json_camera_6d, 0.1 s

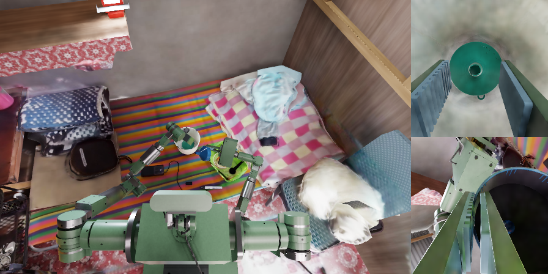R 15 56 1294, -96 -25 13, -20 93 32, 5. L -117 9 1448, 22 23 95, 79 53 -31, 40. Camera 1359, 2 -51 -86
{"right": {"position": [0.015, 0.056, 1.294], "rotation": [0.198, -0.281, 0.939, -0.202, 0.926, 0.320], "gripper": 0.005}, "left": {"position": [-0.117, 0.009, 1.448], "rotation": [0.577, -0.814, 0.063, 0.787, 0.534, -0.308], "gripper": 0.040}}

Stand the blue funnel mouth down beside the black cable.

{"right": {"position": [0.014, 0.059, 1.296], "rotation": [0.197, -0.278, 0.940, -0.199, 0.928, 0.316], "gripper": 0.000}, "left": {"position": [-0.118, -0.004, 1.391], "rotation": [0.591, -0.807, -0.021, 0.754, 0.561, -0.342], "gripper": 0.040}}
